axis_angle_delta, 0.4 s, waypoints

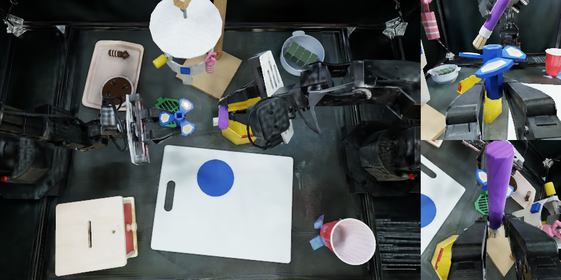R 56 -35 264, 5 79 -62, 77 36 52, 15. L 54 56 187, 13 -99 10, -99 -13 -1, 18. Camera -117 2 721, 24 -2 -97, -1 -100 1

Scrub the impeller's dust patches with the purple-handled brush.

right position: 1.0 0.8 2.3; rotation: 0.24 0.67 -0.70 11.5; gripper: 0.0
left rotation: -0.17 0.01 -0.99 0.1; gripper: 0.0
